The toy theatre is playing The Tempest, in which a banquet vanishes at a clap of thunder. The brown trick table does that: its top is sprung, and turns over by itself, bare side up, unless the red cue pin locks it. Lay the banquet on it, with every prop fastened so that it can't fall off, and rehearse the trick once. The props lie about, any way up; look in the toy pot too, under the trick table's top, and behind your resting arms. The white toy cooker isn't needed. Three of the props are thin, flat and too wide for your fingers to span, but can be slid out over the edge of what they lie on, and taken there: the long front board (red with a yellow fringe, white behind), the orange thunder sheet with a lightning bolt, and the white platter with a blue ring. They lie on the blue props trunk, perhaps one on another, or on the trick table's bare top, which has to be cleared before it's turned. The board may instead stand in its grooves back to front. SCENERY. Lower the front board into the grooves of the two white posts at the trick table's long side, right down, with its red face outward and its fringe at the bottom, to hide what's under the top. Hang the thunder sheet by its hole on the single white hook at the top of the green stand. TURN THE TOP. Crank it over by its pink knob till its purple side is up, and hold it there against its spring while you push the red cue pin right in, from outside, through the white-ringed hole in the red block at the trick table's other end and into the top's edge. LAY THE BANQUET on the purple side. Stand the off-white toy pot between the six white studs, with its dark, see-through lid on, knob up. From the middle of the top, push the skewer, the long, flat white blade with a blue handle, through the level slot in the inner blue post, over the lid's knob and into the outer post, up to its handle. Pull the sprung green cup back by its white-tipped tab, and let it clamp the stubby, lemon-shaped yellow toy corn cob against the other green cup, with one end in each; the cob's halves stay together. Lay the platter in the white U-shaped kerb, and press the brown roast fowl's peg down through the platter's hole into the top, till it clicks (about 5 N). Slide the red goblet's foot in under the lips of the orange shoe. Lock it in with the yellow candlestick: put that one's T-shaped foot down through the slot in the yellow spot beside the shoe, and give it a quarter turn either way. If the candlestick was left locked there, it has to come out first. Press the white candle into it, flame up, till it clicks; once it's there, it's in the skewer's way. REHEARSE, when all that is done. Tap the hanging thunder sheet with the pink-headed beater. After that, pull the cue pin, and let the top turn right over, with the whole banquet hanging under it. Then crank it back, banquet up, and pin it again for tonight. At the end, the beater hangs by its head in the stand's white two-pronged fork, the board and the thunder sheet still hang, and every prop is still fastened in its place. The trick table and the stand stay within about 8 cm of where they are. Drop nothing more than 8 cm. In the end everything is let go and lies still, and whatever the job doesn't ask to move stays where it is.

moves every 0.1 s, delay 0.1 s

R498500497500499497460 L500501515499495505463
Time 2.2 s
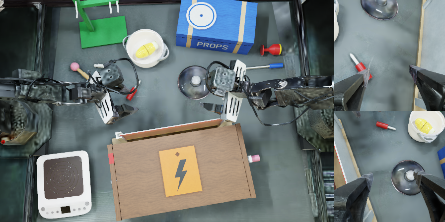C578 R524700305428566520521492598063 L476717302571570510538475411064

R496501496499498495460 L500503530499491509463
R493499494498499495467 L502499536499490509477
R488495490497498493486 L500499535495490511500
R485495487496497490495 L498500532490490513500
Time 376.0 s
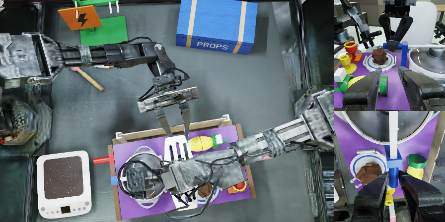C578 R511687252505600506484495599015 L509688268525511404403498474029

R498500501500500501512 L485504522514493514505
R501498497 L483505526515493515500
R502490495 L483505527515493515500
R502484494 L483507526515493515500
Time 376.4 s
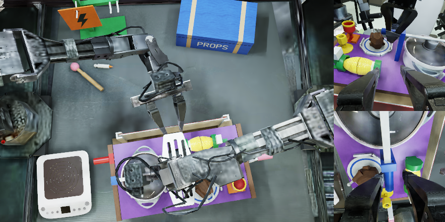C578 R510687254504600506486494599027 L504690275528531409407484466033

R502472494 L483507526515492515500
R501467494 L482507526515493515500
R502477495 L482508526514493515500
R502490495 L482509526515493515500
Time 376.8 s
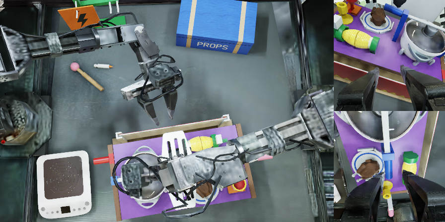C578 R510679253503600506486494599028 L499692282527549417414474456033

R501497495 L482510526515493516500
R502499495 L483509526515493515500
R502500496 L484509527515493515500
R502499495 L485508527515493514500
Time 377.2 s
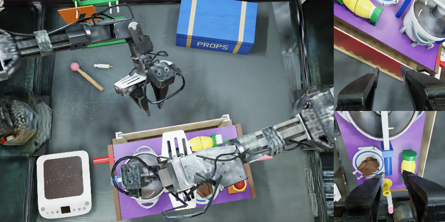C578 R510677253503600506486494599028 L492696289520568429424465445033

R502500496 L485508528515493514500
R501500498 L485508528515494514500
L485509527515494514500
L485509527516494514500
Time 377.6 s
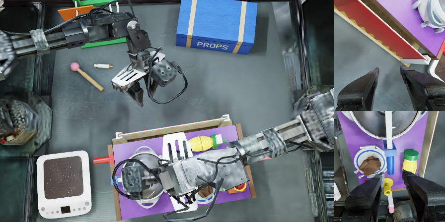C578 R510677252503600506485494599028 L486701297510581443437461433033

L485510526516494515500
L485511525515494515500
L485513524515495515500
L485517523515495516500
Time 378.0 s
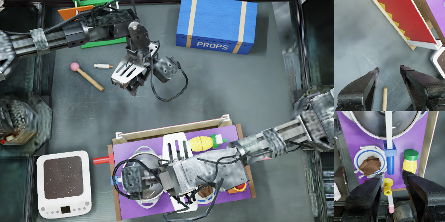C578 R510677252503600506485494599028 L479704307496592461452464420033

L485518523515495516500
L485518524515495516500
L484519524514495517500
L485519524514495517500
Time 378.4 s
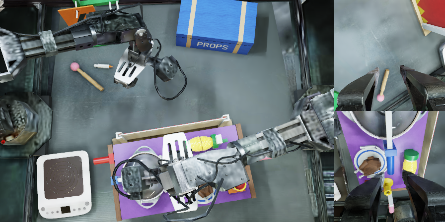C578 R510677252503600506485494599028 L473710315480595476466470411033

L484520524515495517500
L484520524515495517500
L484519525515495516500
L484520525515495517500
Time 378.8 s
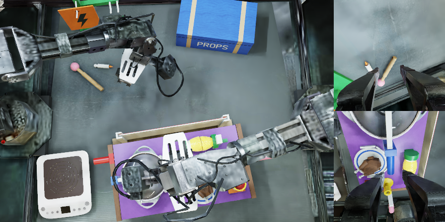C578 R510677252503600506485494599028 L467716323462592488479479405033

L485518523514495516500
L488515520512496513500
L490513517510497511500
L494508512507499507500
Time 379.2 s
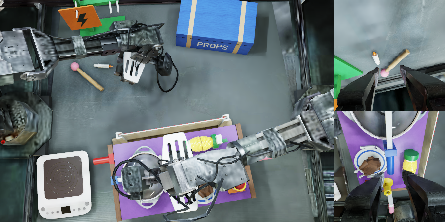C578 R510677252503600506485494599028 L462721328448586497487488402033

L495507511506499506500
L495507510506499506500
L495507510506498506500
L495506509505498505500
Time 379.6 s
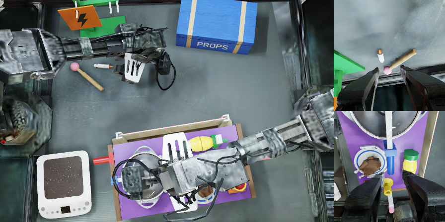C578 R510677252503600506485494599028 L460723331442582501490493401033

L495506509505499505500
L495506509505499505500
L495506510505499505500
L497504508504499503500
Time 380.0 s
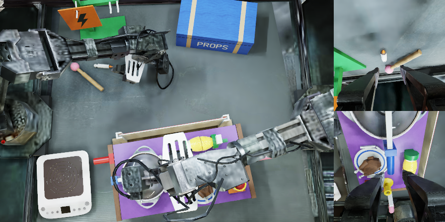C578 R510677252503600506485494599028 L459725333438578503491497400033

L498502506503499502500
L498501505
L498501505
L498501505
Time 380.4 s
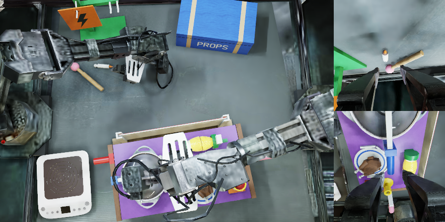C578 R510677252503600506485494599028 L458725333437577504492498400033

L499501505
L499501504
L499500503
L499500502
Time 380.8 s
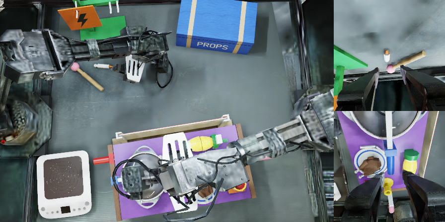C578 R510677252503600506485494599028 L458726334436577505492500400033

hold
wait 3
L493508501
L488514502
L485516502
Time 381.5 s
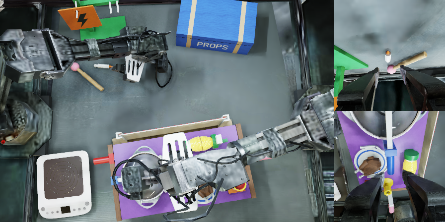C578 R510677252503600506485494599028 L457727335436577505492500400033

L485514501
L487512500
L489510500
L490508500
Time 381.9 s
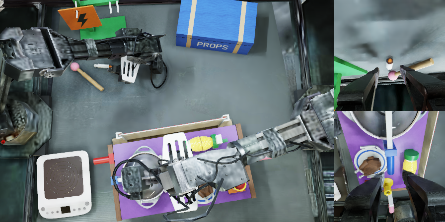C578 R510677252503600506485494599028 L453732336436577505493500400033

L491506499
L491506499
L492507499
L491507500
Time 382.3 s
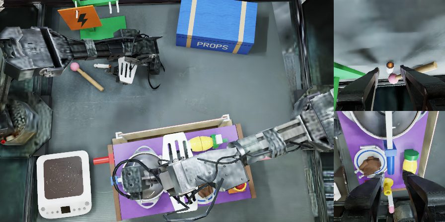C578 R510677252503600506485494599028 L452734336437577505492500400033

L492506499
L493504499
L495502498
L495502498
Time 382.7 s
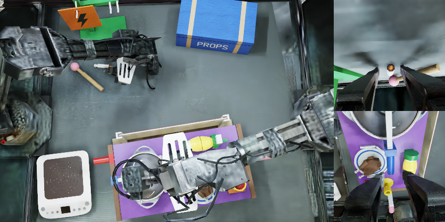C578 R510677252503600506485494599028 L450735336436577505492500400033

L495502499
L495502498
L495502498
L496502499
L496502499
L496502499499500501467
L496502498499500501467
L497502499500500500481
L498502500500500500490
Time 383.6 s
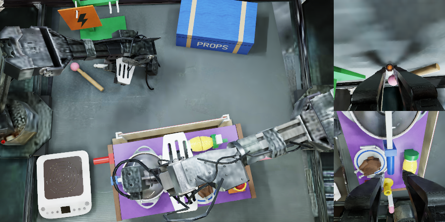C578 R510677252503600506485494599028 L450735336436577505493500400011

L499502500500500500490
L498502500500500500490
L498502500
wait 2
L498502500
L499502500
L499502500
hold
L499502500
R509493505500501503500 L499487500
R518486510499501506500 L499473499
R522481513498501509500 L507462493500500496490
R522481512498501510500 L514459487500500492490
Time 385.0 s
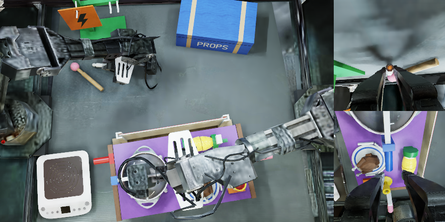C578 R514676254501600506485494599028 L449732335435576504493500400011

R519486512499501509500 L519463484500500490490
R519489513499502509500 L525466480500501489490
R520490514499502509500 L529468477500500487490
R521490514499502509500 L532468474500500485490
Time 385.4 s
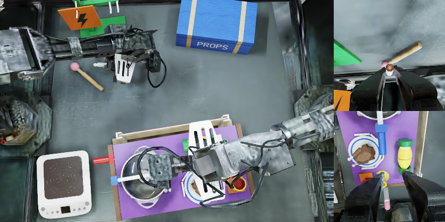C578 R521672258490599504485495599028 L455720330444583503495500400011

R514493511499502506500 L524476481500500489490
R515494512499502507500 L524477481500500489490
R519495514499502508500 L527476477500500487490
R522493516499502510500 L532472473501500484490
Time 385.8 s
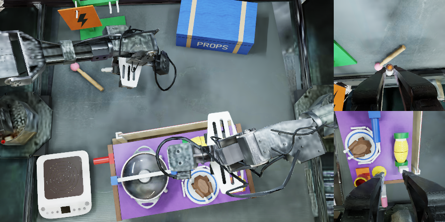C578 R527670261483598502486495599028 L461715325453588502497501400011

R516494512499502507500 L526478479501501488490
R517496513499502507500 L526479478500500487490
R521498516499502508500 L529477476500499486490
R525496519499502511500 L533473473500499483490
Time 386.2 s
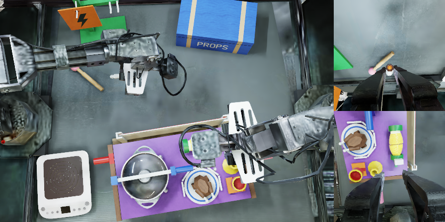C578 R534668265473596501487496599028 L469709318464593502499502400011

R517497514499502508500 L526478478500501487490
R518499513499502507500 L526479477500501487490
R522502516499502508500 L529477475500500486490
R527500518499502510500 L534474471500500483490
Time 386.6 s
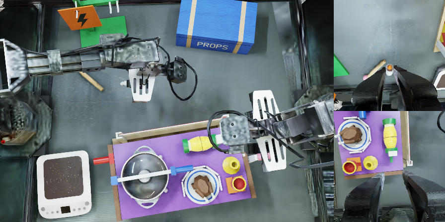C578 R541667270463593499489496599028 L477705311476597503501503400011

R518501514499502507500 L525478476500501487490
R517503513499502507500 L526479476500501486490
R521505515500502508500 L529477474500500485490
R525503517499502510500 L534474470500500482490
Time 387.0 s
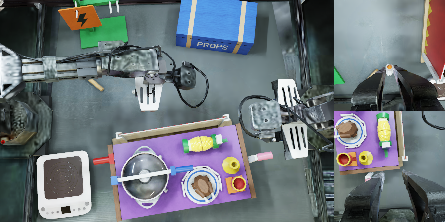C578 R550666275452588498490497599028 L486700304490599503503503400011

R516504513499502507500 L526478475500501486490
R516506513500502506500 L526478475500501486490
R519507514500502507500 L529477473500500485490
R524507516500501509500 L534473470500500482490
